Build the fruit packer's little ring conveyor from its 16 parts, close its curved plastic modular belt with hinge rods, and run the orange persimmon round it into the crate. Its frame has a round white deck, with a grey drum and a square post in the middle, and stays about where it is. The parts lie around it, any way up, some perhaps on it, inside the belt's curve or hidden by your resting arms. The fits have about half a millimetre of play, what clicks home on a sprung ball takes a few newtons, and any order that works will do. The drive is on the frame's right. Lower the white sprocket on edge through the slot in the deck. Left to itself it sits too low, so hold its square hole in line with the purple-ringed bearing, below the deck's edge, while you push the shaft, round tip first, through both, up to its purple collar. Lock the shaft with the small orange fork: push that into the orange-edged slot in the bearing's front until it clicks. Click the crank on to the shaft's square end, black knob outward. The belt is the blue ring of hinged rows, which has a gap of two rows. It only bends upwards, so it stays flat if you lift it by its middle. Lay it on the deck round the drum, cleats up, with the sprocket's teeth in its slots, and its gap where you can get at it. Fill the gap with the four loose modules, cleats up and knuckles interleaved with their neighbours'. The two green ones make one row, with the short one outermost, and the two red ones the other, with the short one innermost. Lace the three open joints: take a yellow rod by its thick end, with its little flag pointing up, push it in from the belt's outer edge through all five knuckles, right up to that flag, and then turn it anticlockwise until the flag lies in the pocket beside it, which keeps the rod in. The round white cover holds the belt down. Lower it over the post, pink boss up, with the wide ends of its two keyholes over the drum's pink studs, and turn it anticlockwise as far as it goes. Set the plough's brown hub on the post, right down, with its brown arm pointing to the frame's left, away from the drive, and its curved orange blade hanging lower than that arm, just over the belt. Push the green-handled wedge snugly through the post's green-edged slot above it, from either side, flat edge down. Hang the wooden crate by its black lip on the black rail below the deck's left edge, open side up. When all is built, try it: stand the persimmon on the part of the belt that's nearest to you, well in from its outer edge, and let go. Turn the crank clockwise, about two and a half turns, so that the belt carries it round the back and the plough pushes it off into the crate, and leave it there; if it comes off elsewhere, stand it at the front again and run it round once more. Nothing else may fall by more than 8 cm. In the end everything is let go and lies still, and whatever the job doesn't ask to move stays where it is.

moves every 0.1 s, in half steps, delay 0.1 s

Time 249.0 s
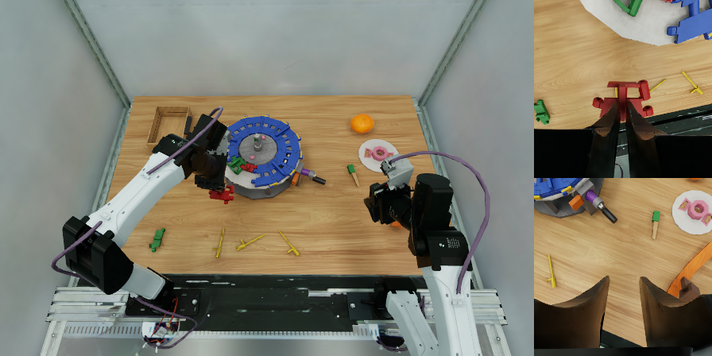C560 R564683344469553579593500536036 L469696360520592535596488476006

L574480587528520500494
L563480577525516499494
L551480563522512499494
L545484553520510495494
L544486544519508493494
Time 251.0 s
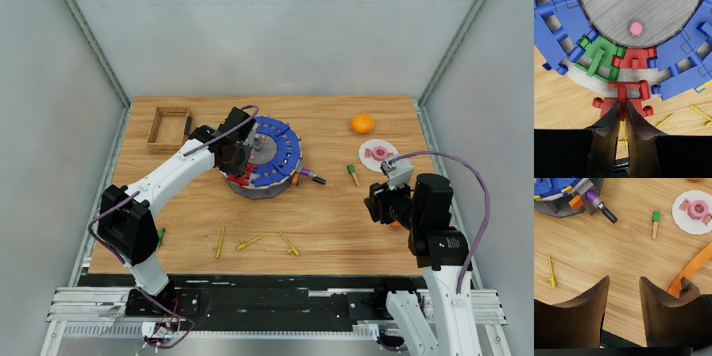C560 R564683344469553579593500536036 L478702375514589543594502465007

L532478519509504488494
L532478519509504488494
L532478519509504488494
L532478519509504488494
L531480517509504488494
L526484513507504489494
L516492507503502494494
L511496503
L510496501
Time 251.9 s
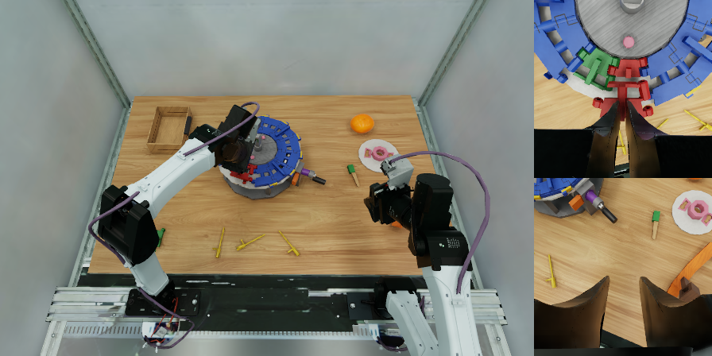C560 R564683344469553579593500536036 L480700377517587547593501464007

L510496501
L507498500
L507498500
L506498499
L506498499
L506498499
L506498499
L507504496503502494494
L508508493507502491494
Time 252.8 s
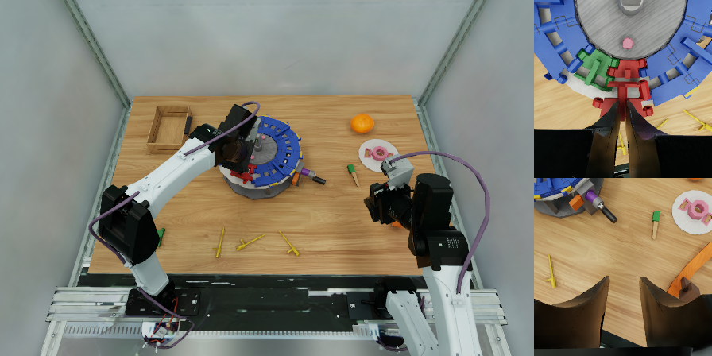C560 R564683344469553579593500536036 L481699377518586547593500464007

L507512491507502491494
L502508487504502495494
L501496490504500495494
L501496490
L498498489
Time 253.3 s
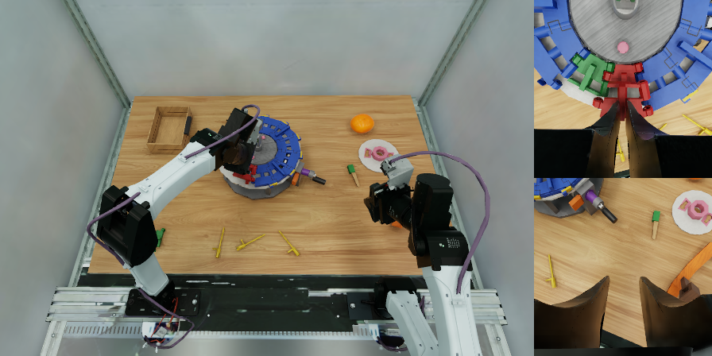C560 R564683344469553579593500536036 L482701378520585549593499463007

L496498489
L493498488
L493498488
L493498488
L493498488
L494498490
L494496490
L494496490
L494496490
L494496490
L494496490
L494496490
L494496490
L495496491
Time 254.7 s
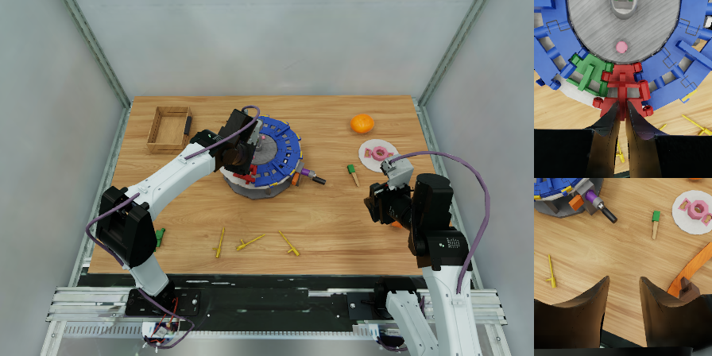C560 R564683344469553579593500536036 L482701377520584550593499463007

L499496494
L501500497
hold
hold
hold
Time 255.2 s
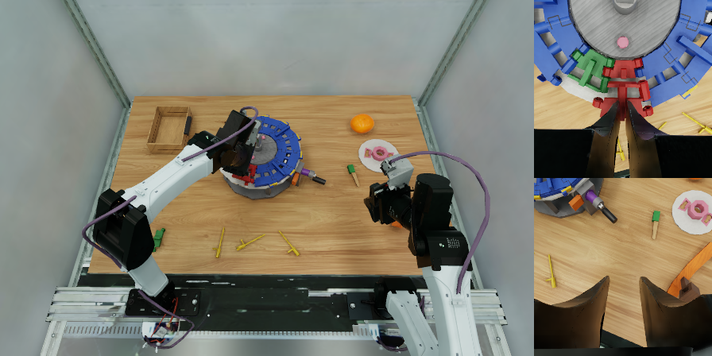C560 R564683344469553579593500536036 L482701376521584550593499463007

hold
L502506499
L502512499
L502510499
L503506501
L504498502
L504498502
hold
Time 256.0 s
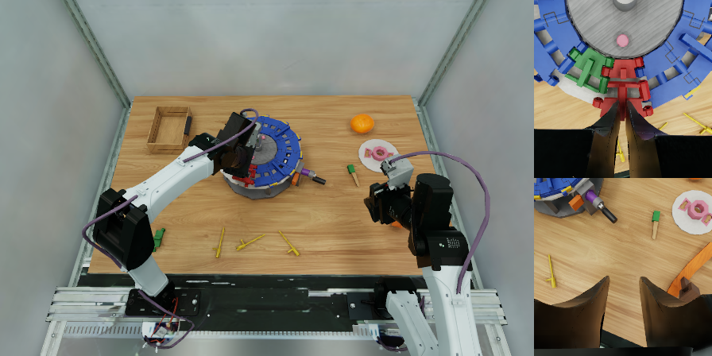C560 R564683344469553579593500536036 L482702376521584549593499463007

hold
L501502502
L501504502
L501510502
L501516502
L501516502
L501516502
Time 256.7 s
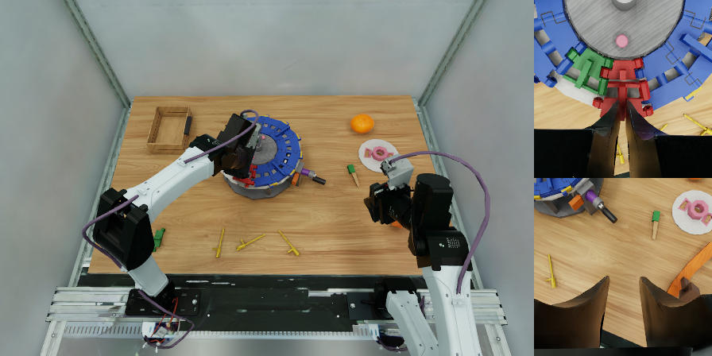C560 R564683344469553579593500536036 L482704376521584549593499463007

L502516503
L502516503
L502512503
L502508503
L501506502
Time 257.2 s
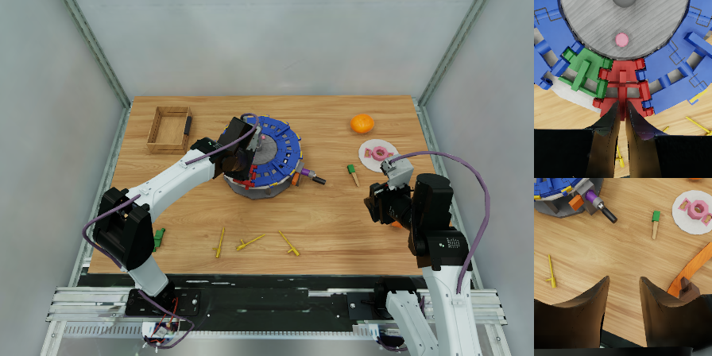C560 R564683344469553579593500536036 L482706376521584550593498463007

L501506502
L501506502
L501506502
L501504502
L501506502
L501504502
L501504502
L501504502
L501504502
L500506500
L501504502
L501504502
L500506500
L501504502
L500504500
L500506500
L500506500
L501506502
L501504502
L500504500
L500504500
L501504502
L500506500500500500514
L500504500500500500508
L500504500500500500507
hold
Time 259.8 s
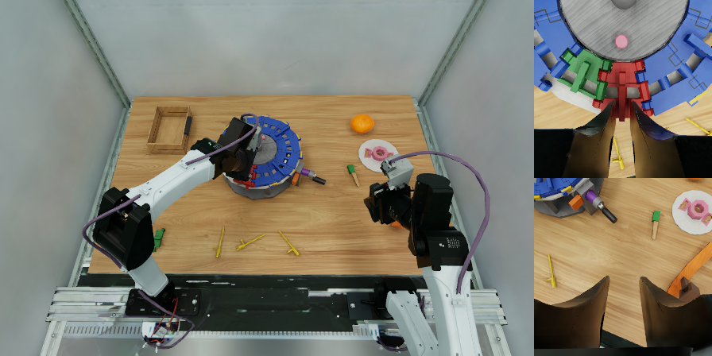C560 R564683344469553579593500536036 L482706376521584550593498463015

hold
hold
L499504498
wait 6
L498496497
L497492495
L493468488
L490444478
L467434464496514505500
L447426457497526506500
L450438467499526505500
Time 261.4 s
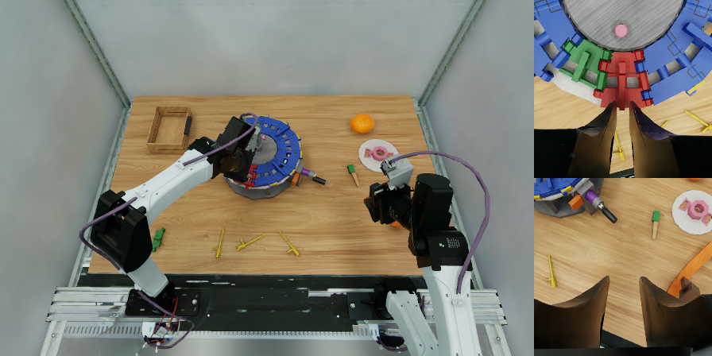C560 R564683344469553579593500536036 L480702372522585547592498460014

L436454466497534511500
L427474462495542515500
L440484465494538513500
L431488457493542516500
L430490451491548517500
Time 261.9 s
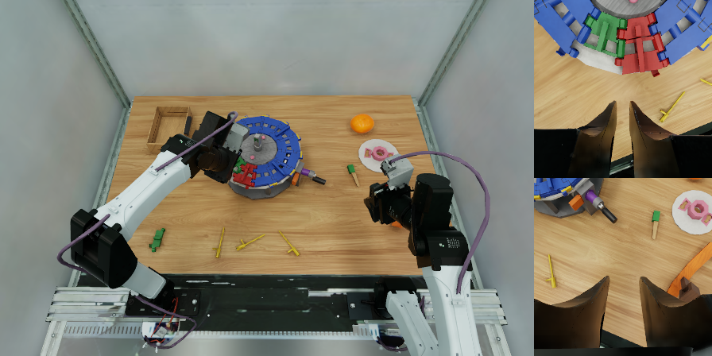C560 R564683344469553579593500536036 L469695367527586543584501445014

L440496456490540515500
L433494453490544515500
L430494448490550515500
L442498455491542512500
L434502451490546515500
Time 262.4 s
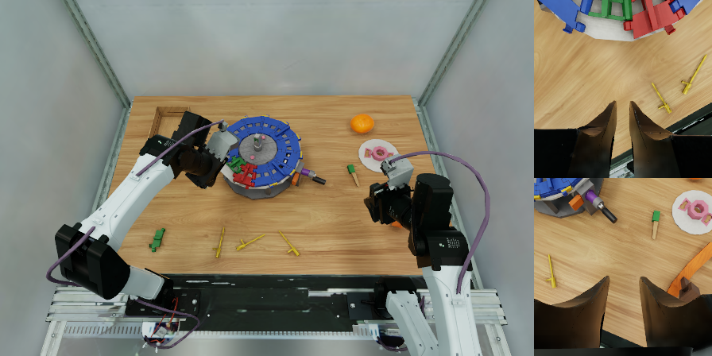C560 R564683344469553579593500536036 L456694361528590535570505429014

L434510446490550515500
L444512452488542512500
L440520449488544512500
L440528449488548512500
L447532452490544511500
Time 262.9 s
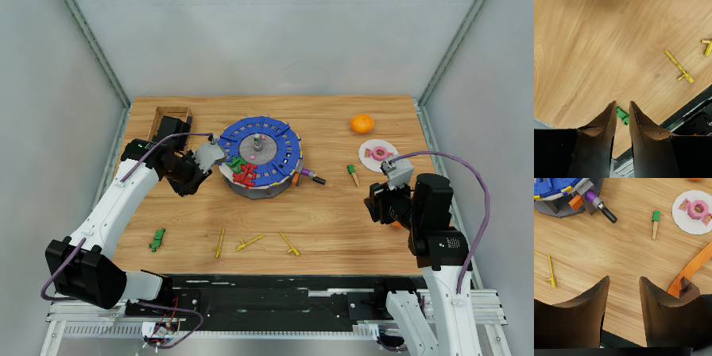C560 R564683344469553579593500536036 L445696355528593526553507416014

L444538452490544511507
L448542454492548510507
L449544456491544508505
L445548453489546509500
L444550456491548508500
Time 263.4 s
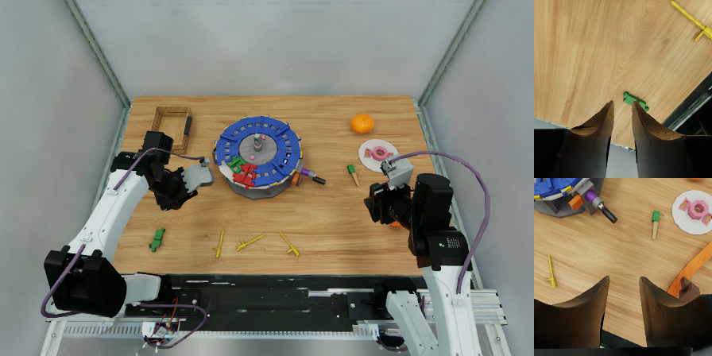C560 R564683344469553579593500536036 L433705348525596516535507406021

L449548456491546508500
L447548457491548508508
L451546459492548507508
L450544462492544507506
L465530472494536506500
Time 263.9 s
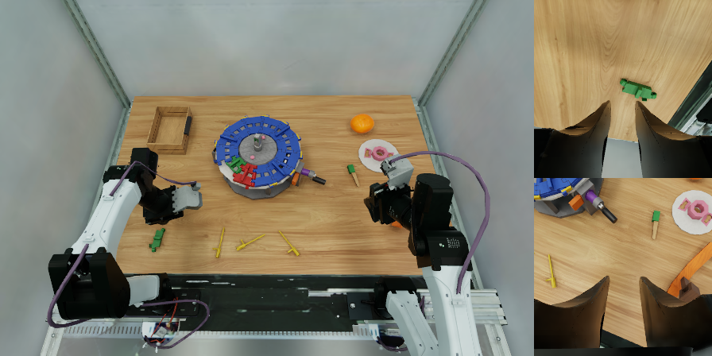C560 R564683344469553579593500536036 L422715340522597506514503401028

L469522479496532505500
L471520482496530505500
L468522477494526506500
L472520477494524506500
L478516478493520504500
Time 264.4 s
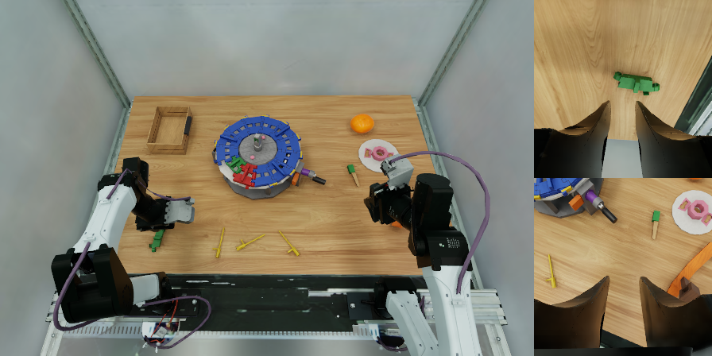C560 R564683344469553579593500536036 L417720338520598503500503400028

L480514482493518504500
L482512481493516504500
L483514480493516504500
L482516478492514502500
L485512479492512502500
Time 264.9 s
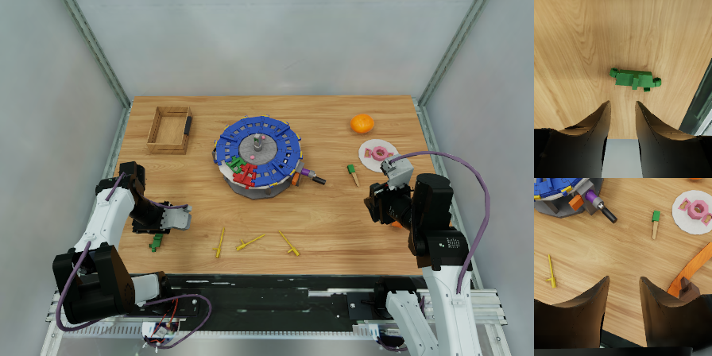C560 R564683344469553579593500536036 L414722337518598501493503400028

L489506481491510501500
L494504482491508501500
L497502483491506501500
L497502483491504501500
L497502483491504501500
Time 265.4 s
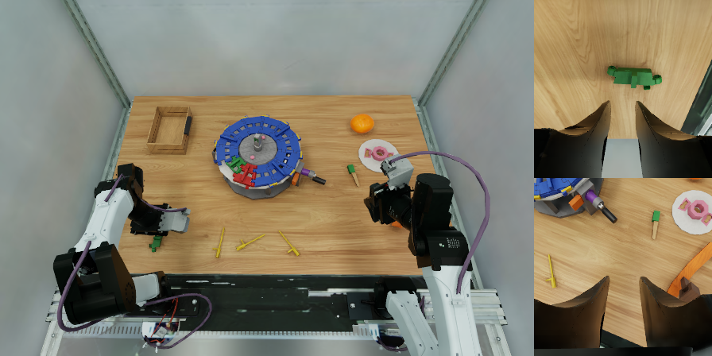C560 R564683344469553579593500536036 L413723337517599502491503400028

L499502482490504499500
L499502482492504498500
L499502482492504498500
L499502482492504498500
L499502482490504499500
L499502482490504499500
L500502484492504498500
L500502484492502498500
L500502484492502498500
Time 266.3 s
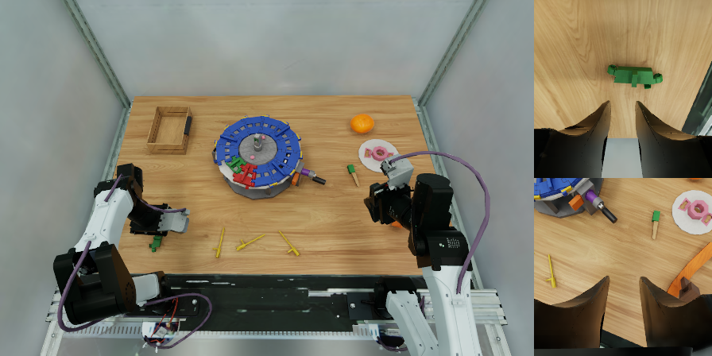C560 R564683344469553579593500536036 L413723337517599502490503401028

L500502484492502498500
L502502483492502498500
L502502483492502498500
L503502485492502498500
L503502485492502498500
L503502485492502498500
L502502483492502498500
L502502483492502498500
L503502485492502498500
L503502485492502498500
L503502485492502498500
L503502485492502498500
L503502485492502498500
L503502485492502498500
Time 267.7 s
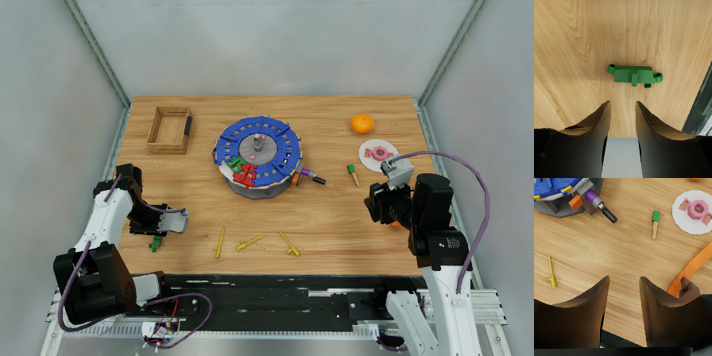C560 R564683344469553579593500536036 L412723337517599501489503401028

L501502486493500500500
L501502490
L499502494
L500502496
hold
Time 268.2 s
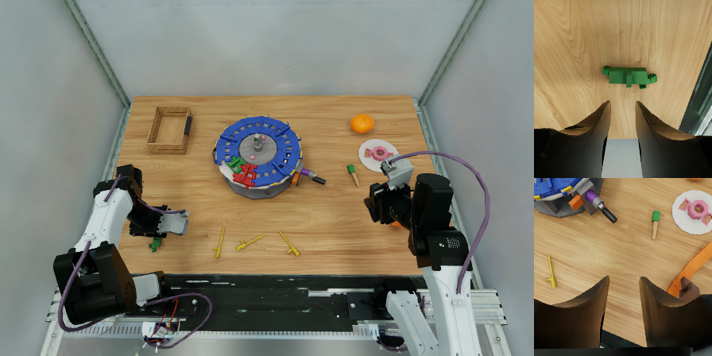C560 R564683344469553579593500536036 L413723335517598499489501401028

hold
L500506493
L502508487
L505520488
L505526493
L503526501
L501522509505498504500
L499520514507498505500
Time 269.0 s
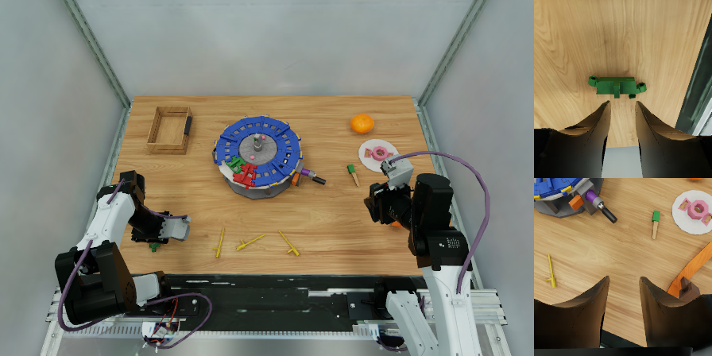C560 R564683344469553579593500536036 L414727332518598495489497401028

L499520514506498503500
L501518513506498503500
L501518513504498502500
L501518513
L500514512
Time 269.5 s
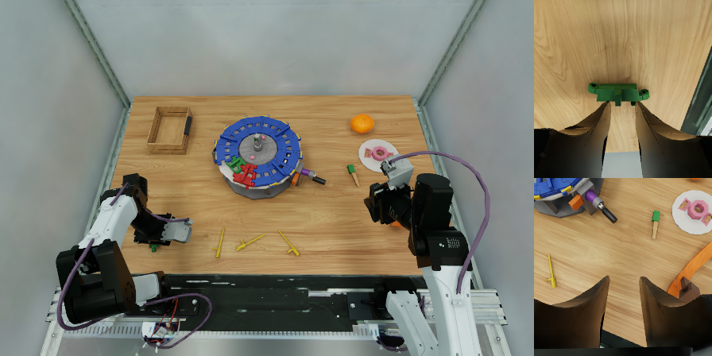C560 R564683344469553579593500536036 L414731332518598496488498401029

L499508510504496502500
L499504510504496502500
L499502510504496502500
L500502507
L500504507
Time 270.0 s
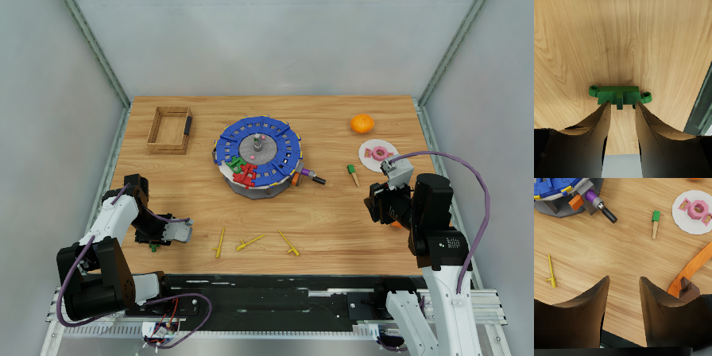C560 R564683344469553579593500536036 L414731333517598497488499401029

L500504507
L500502507
L500502507
L500502507
L500502507
L500502507
L500502507
L499502505
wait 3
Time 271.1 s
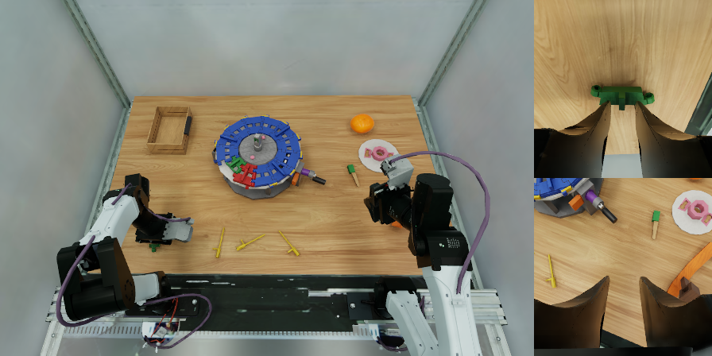C560 R564683344469553579593500536036 L414732333517599498489500401029

hold
L500500500500500500471
L500500500500500500471
L500500500500500500482
L500500500500500500494
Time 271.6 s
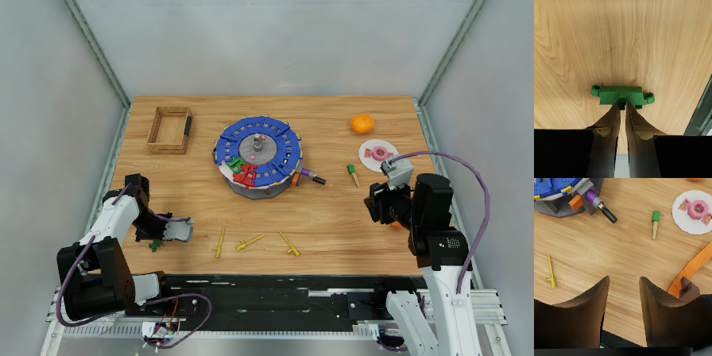C560 R564683344469553579593500536036 L414732334517599498489500401006

L500500500500500500494
L500500500500500500494
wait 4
L500488500
L500474500
L502446499
L501418502
L507392531504492502494
L514386552502482503494
L524404560497476502494
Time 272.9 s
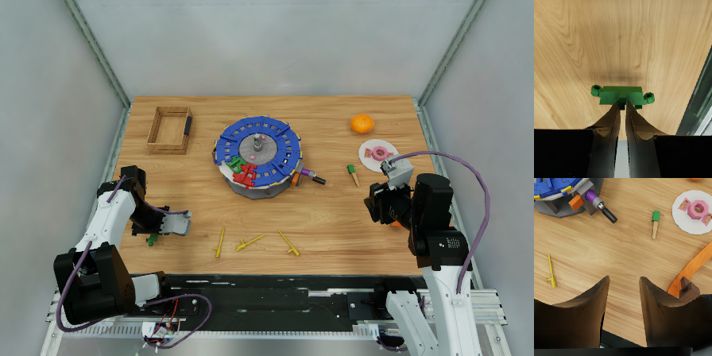C560 R564683344469553579593500536036 L414719338515599501491503400006

L528428560494470501494
L528444556491466501494
L520460535494472501494
L523458540497470502494
L531458545497470502494
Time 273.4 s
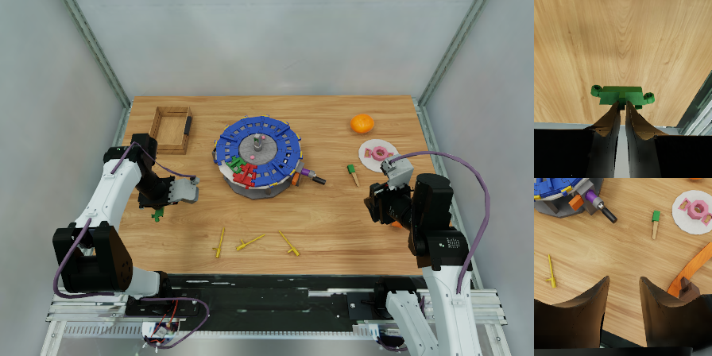C560 R564683344469553579593500536036 L420710350515599501505500400006

L541450562499468503494
L531460549501474502494
L534462543501472502494
L540464541500470500494
L552458558500468500494
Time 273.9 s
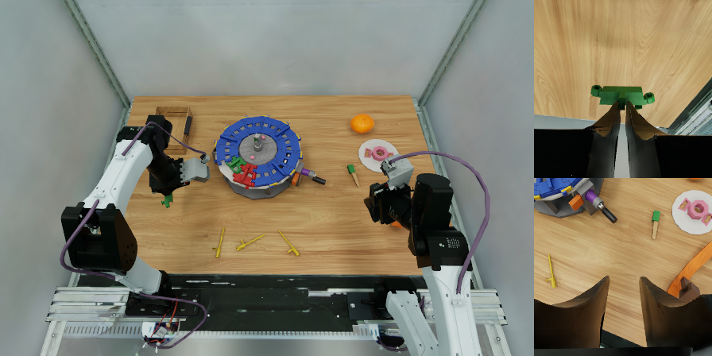C560 R564683344469553579593500536036 L427704360513599501520499402006

L542466547502476499494
L544470539502474499494
L551472535502472499494
L565466548502468499494
L553472539503476498494
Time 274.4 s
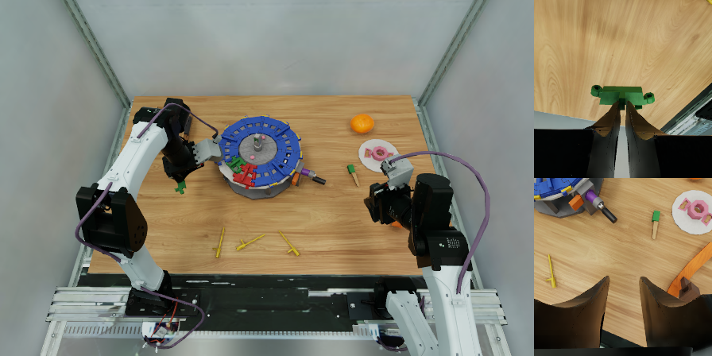C560 R564683344469553579593500536036 L439700370513599504533499406006

L554476533502474499494
L556478528502470499494
L573474541505468497494
L559480533505476497494
L557482522502476496494
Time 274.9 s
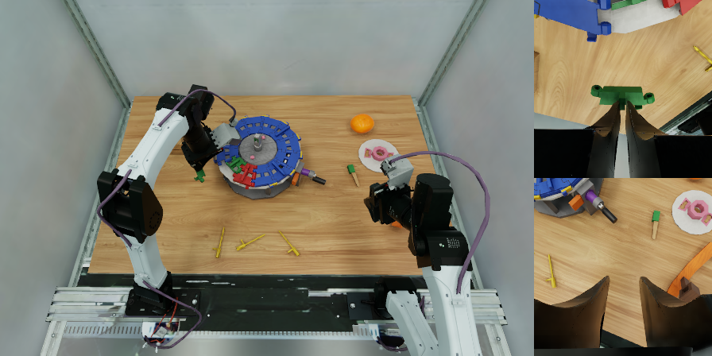C560 R564683344469553579593500536036 L452699377513599506545500411006

L551482519502474496494
L555482523504474495494
L554484522504478495494
L546486515502482496494
L533490513503484498494
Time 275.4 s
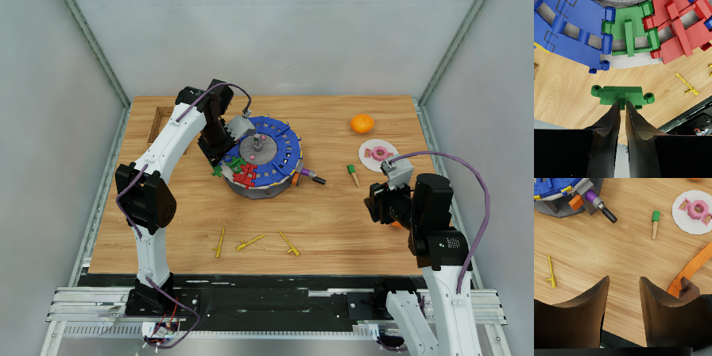C560 R564683344469553579593500536036 L462698380514599508555498417006

L523494512503488498494
L518498510503490498494
L517498513505492497494
L518498515505492497494
L520498518508494498494
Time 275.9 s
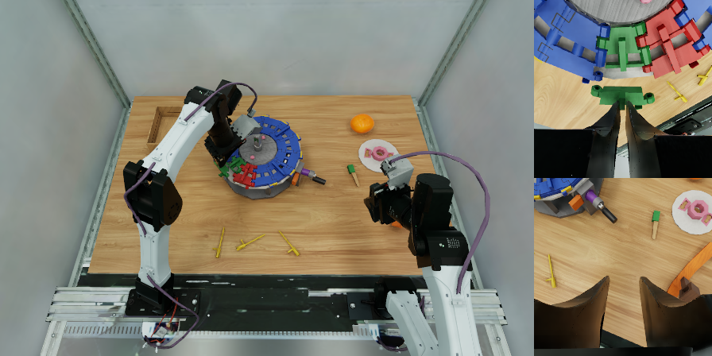C560 R564683344469553579593500536036 L465700379513599506560497420006

L521498520508494498494
L518496522510496497494
L513490522510498497494
L510486522511498496494
L508486521511500496494
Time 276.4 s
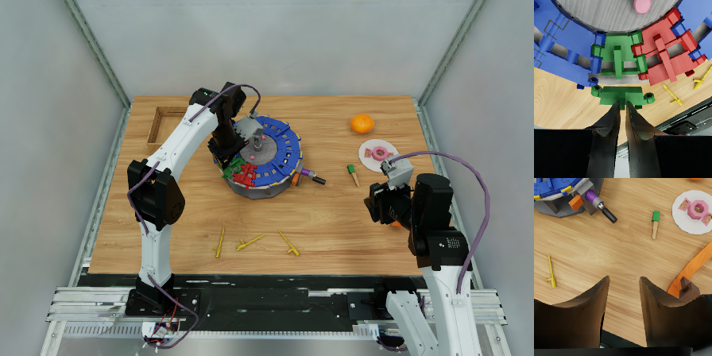C560 R564683344469553579593500536036 L467702379513599506562497421006

L508486521511500496494
L507486519510500497494
L507486517510500497494
L507486517510500497494
L507486517510500497494
L507486517510500497494
L507486517510500497494
L506486515508500498494
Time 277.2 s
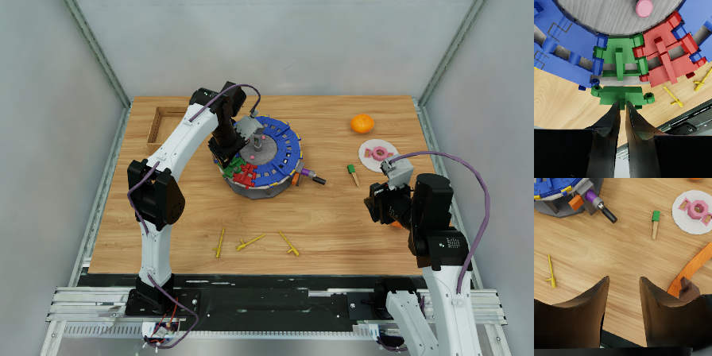C560 R564683344469553579593500536036 L467702380513599507562498422006

L505488513507500496494
L503490510
L500496504
L499496503
L501496502
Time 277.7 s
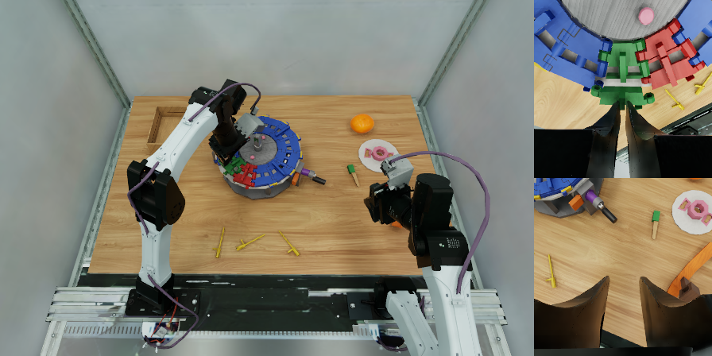C560 R564683344469553579593500536036 L468701382514599510562499421006

L501496502
L499496503
L499496503
L499496503
L499496503
L499496503
L501496502
L501496502
L500500500501498495494
L497504499504498491494
L498504497504498491494
L496500493502498492494
L496494493500498493494
L496494493
L496494493
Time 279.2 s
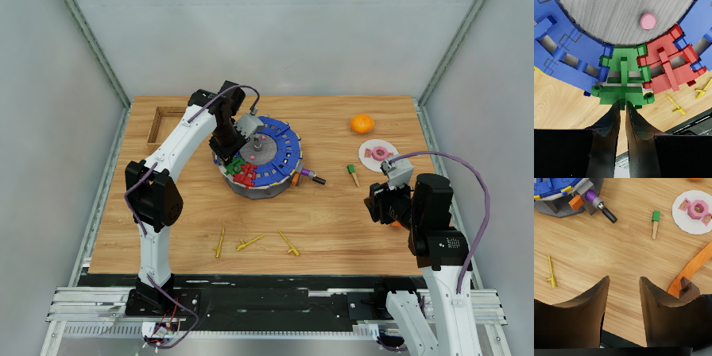C560 R564683344469553579593500536036 L468702382516598512562499422006

L497494490
L497494490
L497494490
L497494490
L497494490
L496494489
L496494489
L497494490
L496494489
L496494489
L496494489
L496494489
L496494489
L497494490
L496494493
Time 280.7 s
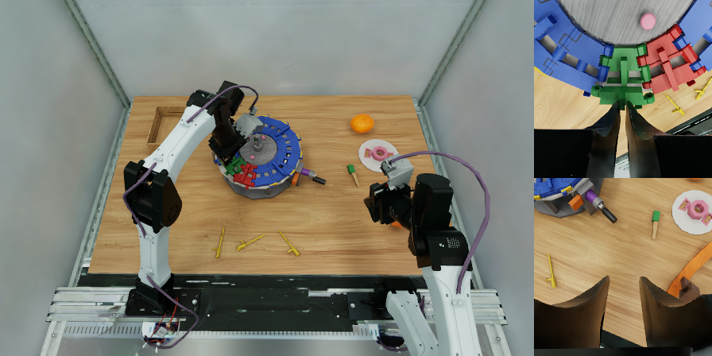C560 R564683344469553579593500536036 L468702382518598512562498422006

L498494497
L498494497
L498494497
L498494497
L498496497
L498496497
L498496497
L499496498
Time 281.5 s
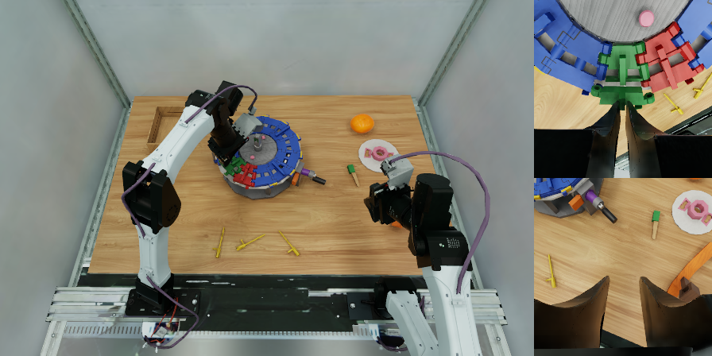C560 R564683344469553579593500536036 L468701381518598511563497422006

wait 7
L497504499
L497510499
L497510499
L500510500
L503506505
L504506507
